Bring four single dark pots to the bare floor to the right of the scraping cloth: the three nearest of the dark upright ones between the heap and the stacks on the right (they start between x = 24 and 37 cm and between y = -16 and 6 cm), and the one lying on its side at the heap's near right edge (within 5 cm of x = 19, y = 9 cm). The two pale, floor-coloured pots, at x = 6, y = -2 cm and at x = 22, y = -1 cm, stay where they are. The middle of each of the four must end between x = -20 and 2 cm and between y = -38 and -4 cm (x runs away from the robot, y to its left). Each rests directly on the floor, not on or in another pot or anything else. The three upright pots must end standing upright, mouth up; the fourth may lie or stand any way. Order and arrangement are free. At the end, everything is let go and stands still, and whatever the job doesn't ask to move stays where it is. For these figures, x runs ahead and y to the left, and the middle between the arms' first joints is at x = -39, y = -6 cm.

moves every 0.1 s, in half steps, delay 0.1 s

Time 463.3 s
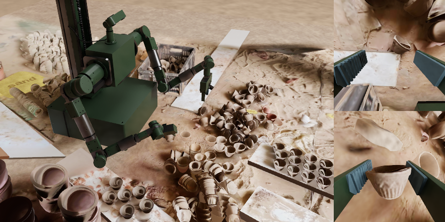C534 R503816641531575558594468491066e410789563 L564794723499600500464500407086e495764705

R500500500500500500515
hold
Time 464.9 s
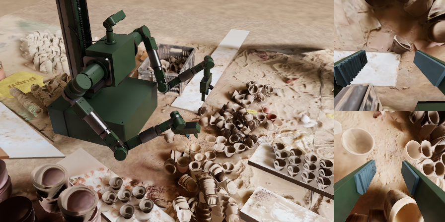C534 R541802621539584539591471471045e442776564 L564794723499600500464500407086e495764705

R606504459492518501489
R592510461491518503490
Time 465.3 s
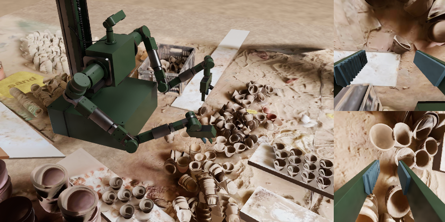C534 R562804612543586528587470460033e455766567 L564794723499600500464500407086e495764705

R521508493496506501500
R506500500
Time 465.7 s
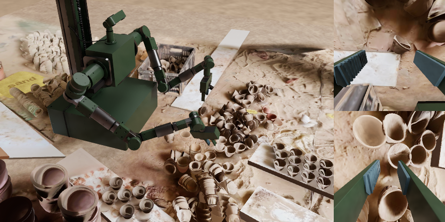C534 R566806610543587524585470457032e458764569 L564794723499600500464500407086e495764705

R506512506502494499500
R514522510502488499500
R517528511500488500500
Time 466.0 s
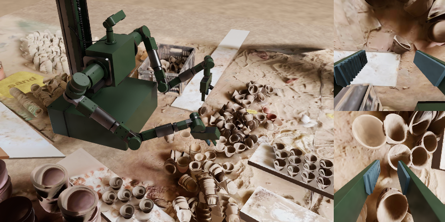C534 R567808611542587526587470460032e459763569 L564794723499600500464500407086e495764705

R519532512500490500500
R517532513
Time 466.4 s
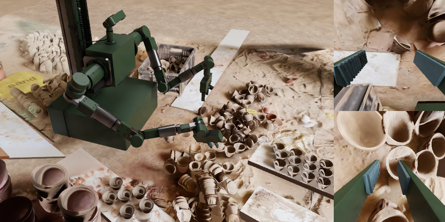C534 R571814614541587529589470465032e461761572 L564794723499600500464500407086e495764705

R512524509
R506514506502500499468
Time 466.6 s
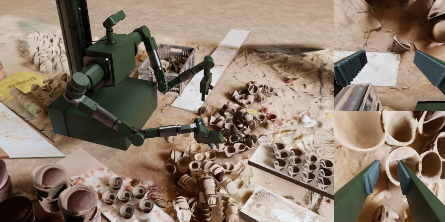C534 R572817615541587529589470465032e462761574 L564794723499600500464500407086e495764705

R501502504502500499468
R500500500501500502485
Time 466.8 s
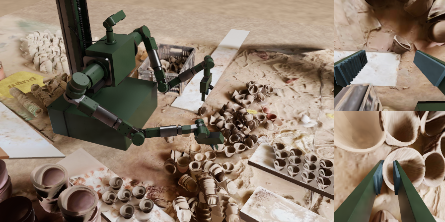C534 R573818615541586529589470465013e462760574 L564794723499600500464500407086e495764705

R500500500500500500491e501500510
R500500500500500500492e497502510
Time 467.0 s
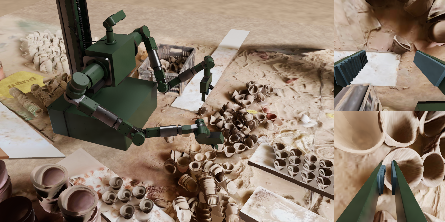C534 R573817615541586529589470464010e462760575 L564794723499600500464500407086e495764705

R500500500500500500492
hold
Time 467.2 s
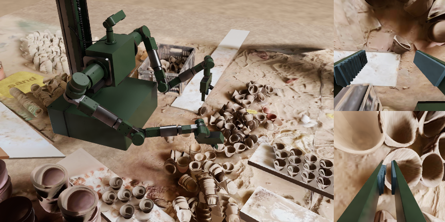C534 R573817615541586530589470465009e462760575 L564794723499600500464500407086e495764705

hold
R500486500
R499470498499500503492
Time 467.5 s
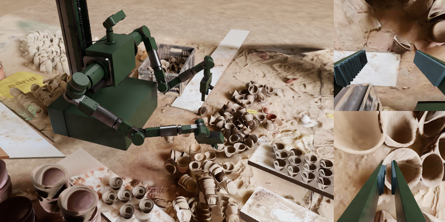C534 R573817615541586529589470465009e462760575 L564794723499600500464500407086e495764705

R501446497
R504424499
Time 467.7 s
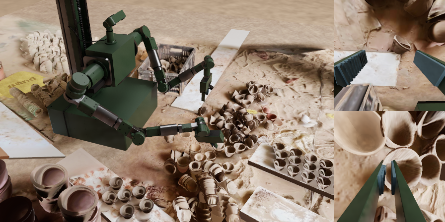C534 R572814615539587529589471465009e463759575 L564794723499600500464500407086e495764705

R502434499
R502452499
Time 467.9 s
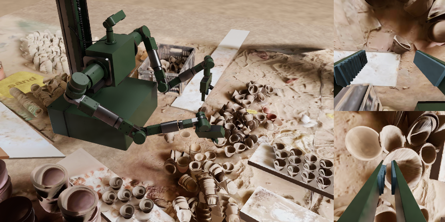C534 R573805616540587530589471465009e464758574 L564794723499600500464500407086e495764705

R502476499e501498510
R502492499e498502511
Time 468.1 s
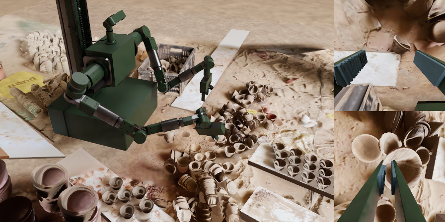C534 R573801616540587529589471465009e465757574 L564794723499600500464500407086e495764705

hold
hold
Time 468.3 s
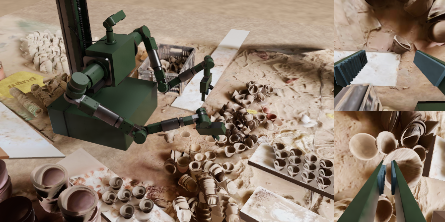C534 R574800615540587529589470465009e465756575 L564794723499600500464500407086e495764705

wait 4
R479486501498494501492
R458472502498488501492
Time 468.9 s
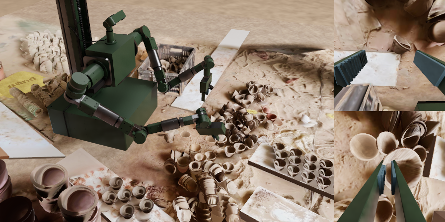C534 R573800616540587529589471466009e465757575 L564794723499600500464500407086e495764705

R427462502498480501492
R401458503497474503492
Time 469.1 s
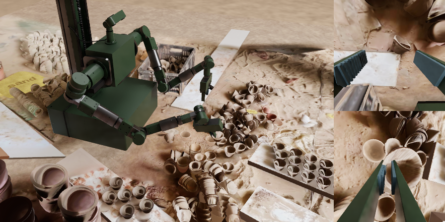C534 R567796618538587531591470472009e463759573 L564794723499600500464500407086e495764705

R386468502497482503492
R378476502498492501492
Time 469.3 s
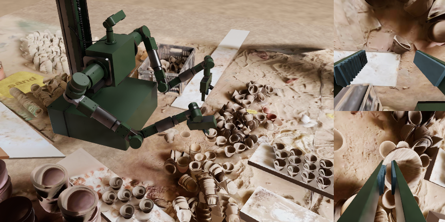C534 R555791618534588534594471480009e459763570 L564794723499600500464500407086e495764705

R370492503498494501492e429562491
R370500503499494503492e426558494
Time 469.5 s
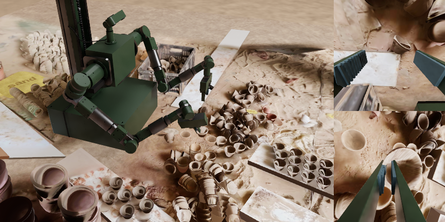C534 R542789619533588534594471484009e452769568 L564794723499600500464500407086e495764705

R370508503499494503492
R372510503498494501492
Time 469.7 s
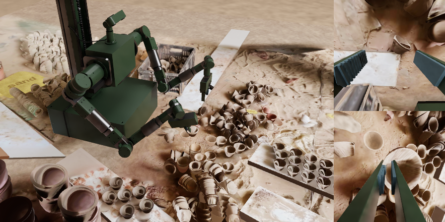C534 R528789619532589534595472486009e445775568 L564794723499600500464500407086e495764705

R377522505500494500492
R381540504501494502492
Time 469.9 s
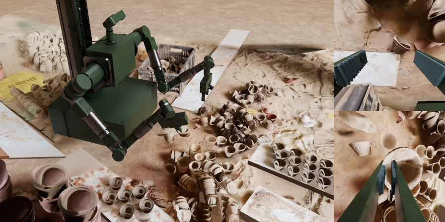C534 R514790620531589535595471488009e436780566 L564794723499600500464500407086e495764705

R405560501
R424574501
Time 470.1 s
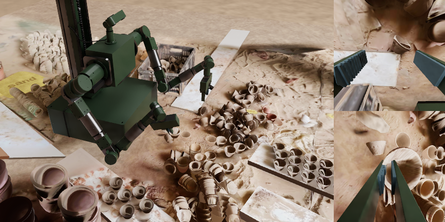C534 R503795620530589535595472490009e426784565 L564794723499600500464500407086e495764705

R441578500
R453578499
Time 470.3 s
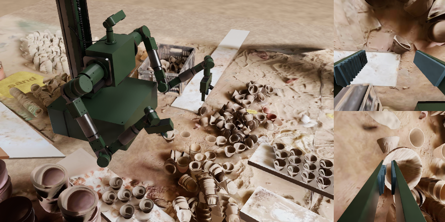C534 R495802620530589536596472490009e415788564 L564794723499600500464500407086e495764705

R470562500
R483546500
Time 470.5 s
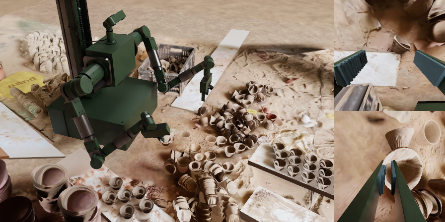C534 R491810620529589536596473490009e407790563 L564794723499600500464500407086e495764705

R493536498
R497534499
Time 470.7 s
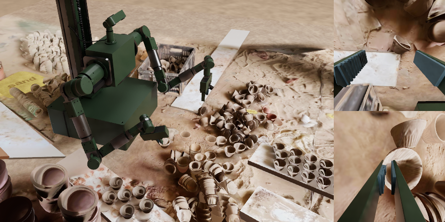C534 R490814620529589536596472490009e404790562 L564794723499600500464500407086e495764705

R497520499498500501526
R497506499498500501526
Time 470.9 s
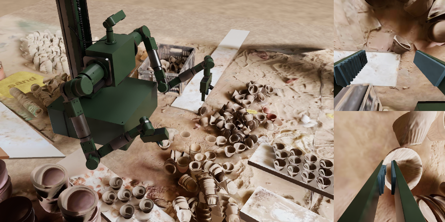C534 R490817620529589535596472490014e402790562 L564794723499600500464500407086e495764705

R500500500500500500515
hold
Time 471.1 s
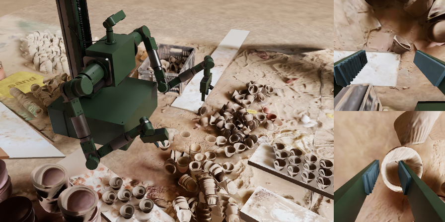C534 R490818620529589535596472490034e402790562 L564794723499600500464500407086e495764705

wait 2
R497476499
R496452495
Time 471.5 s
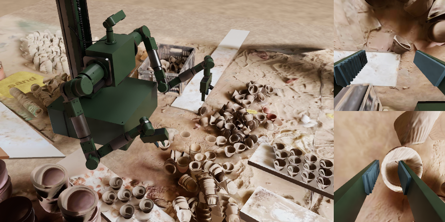C534 R489817620529589535596473490034e402790562 L564794723499600500464500407086e495764705

R513434495503504501500
R528422496503510503500
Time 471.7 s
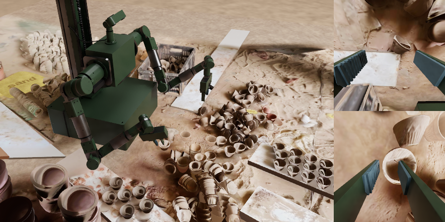C534 R489812619529590534596473490034e405790562 L564794723499600500464500407086e495764705

R563446499508524506500
R594472503513534506500
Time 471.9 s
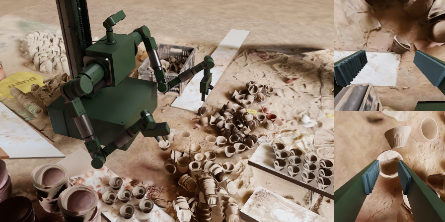C534 R495804618529589534595477480034e414788565 L564794723499600500464500407086e495764705

R614484505511532507500
R625492505511526507500
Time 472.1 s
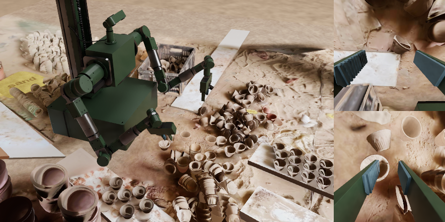C534 R504803618531589534593479470034e420787568 L564794723499600500464500407086e495764705

R632494502511530507500
R628496502512534509500
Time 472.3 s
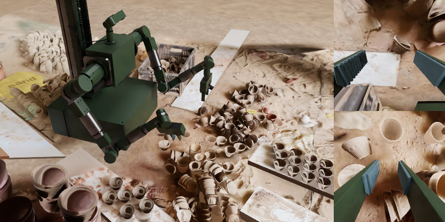C534 R518803618532588535590483459034e429784572 L564794723499600500464500407086e495764705

R627496506513534508500
R629496506513534508500
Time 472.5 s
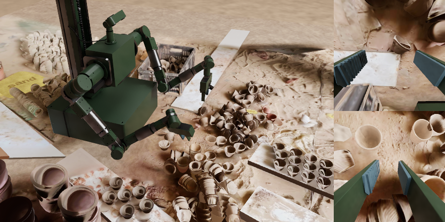C534 R535802619534588534582490444034e439779577 L564794723499600500464500407086e495764705

R628498504512532509500
R631496505511528507500
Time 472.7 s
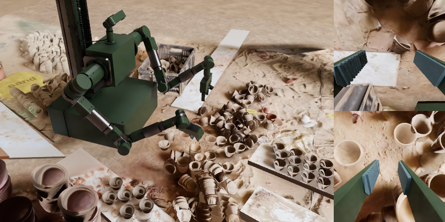C534 R545803619535587534576494436034e446774580 L564794723499600500464500407086e495764705

R613502503508526506500
R596506502508526506500
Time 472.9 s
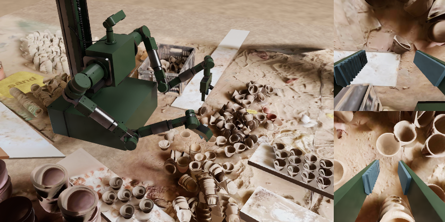C534 R559803619537587533569499428034e455768582 L564794723499600500464500407086e495764705

R567502504510526505500
R541502503511526507500
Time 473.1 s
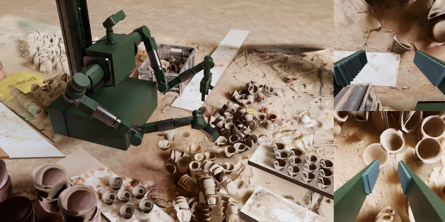C534 R568804619538586533561503421034e460762584 L564794723499600500464500407086e495764705

R526504502514538510500
R517504500517548513500
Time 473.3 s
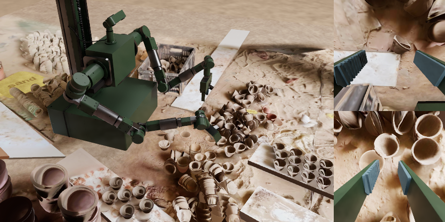C534 R572805619540586531547510412034e463760586 L564794723499600500464500407086e495764705

R513504502517550513500
R511504502517550513500
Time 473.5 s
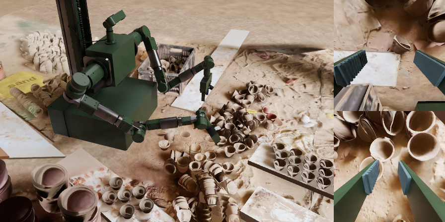C534 R574804619541586530533517407034e463759588 L564794723499600500464500407086e495764705

R511504502517550513500
R513506502517550513500
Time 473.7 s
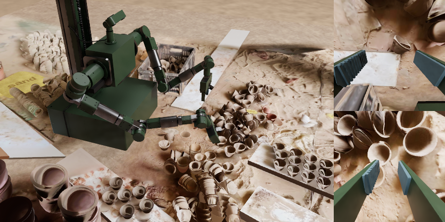C534 R575805619543586527513524404034e463758590 L564794723499600500464500407086e495764705

R507504502509526507500
Re501500491
